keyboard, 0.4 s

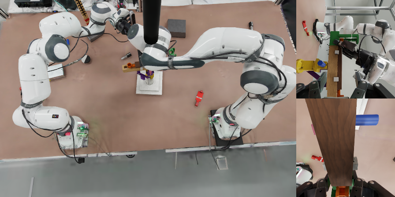R 105 874 492, 50 86 8, -17 1 99, 43. L -65 844 609, 64 -1 -77, 0 -100 1, 60. Camera 1164, 0 96 29, 100 0 0

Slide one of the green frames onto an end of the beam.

R> a1 f1 s1 j1 z26 L> x1
